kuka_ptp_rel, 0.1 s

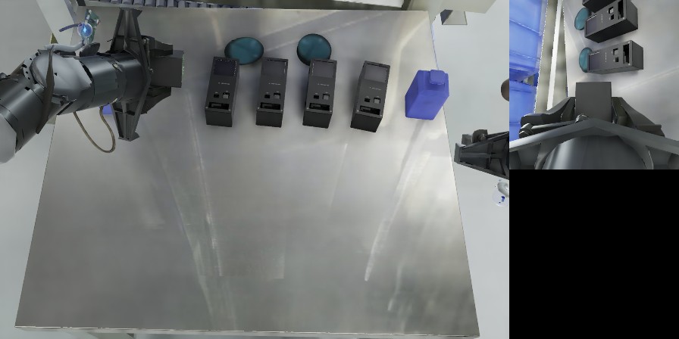R joints 1 67 -41 1 32 -1, 303 -296 123, 61 -1 -79, 1 100 -1, 58. L joints -12 95 -59 -47 22 -50, 415 141 106, 60 -41 -69, -73 7 -68, 40. Camera -4 20 712, 41 -1 -91, 1 -100 2

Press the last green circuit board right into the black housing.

R: PTP_REL {A1 0.08, A2 0.13, A3 -0.04, A4 -0.08, A5 -0.04, A6 0.13}
R: GRIP(57.8)
L: PTP_REL {A1 -0.12, A2 -0.08, A3 0.09, A4 0.03, A5 -0.14, A6 -0.06}
L: GRIP(0.0)
